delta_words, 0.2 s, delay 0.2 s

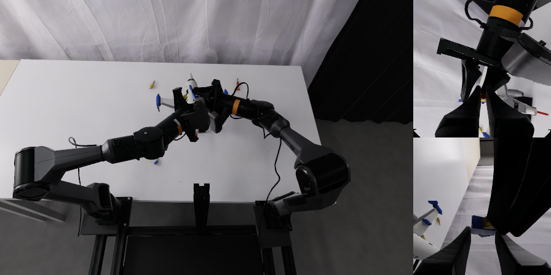R -16 600 498, -90 13 42, -12 -99 6, 34. L -10 577 439, 50 36 79, 28 79 -54, 7. Camera 918, 2 87 49, 100 -2 0

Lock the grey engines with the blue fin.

R right 0 open 15 L right 0 close 7
